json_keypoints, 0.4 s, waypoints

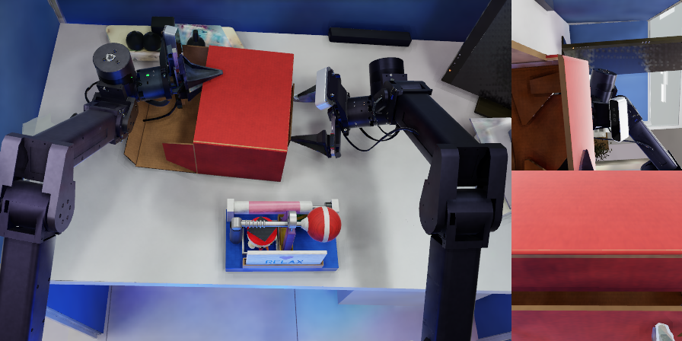R 498 -125 67, 8 93 -36, 100 -9 -2, 87. L 557 33 123, 22 -98 2, -4 1 100, 3. Camera 6 4 868, 43 -5 -90, -1 -100 5
{"right": {"points": [487.7, -236.6, 109.6, 444.4, -119.9, 67.5, 550.8, -130.0, 65.8]}, "left": {"points": [530.7, 150.4, 120.5, 556.6, 33.5, 134.5, 557.5, 33.3, 111.5]}}

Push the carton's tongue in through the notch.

{"right": {"points": [490.8, -212.5, 106.1, 447.0, -94.1, 69.2, 554.2, -103.6, 68.3]}, "left": {"points": [529.1, 146.4, 110.8, 553.7, 29.0, 121.4, 553.9, 29.0, 101.4]}}
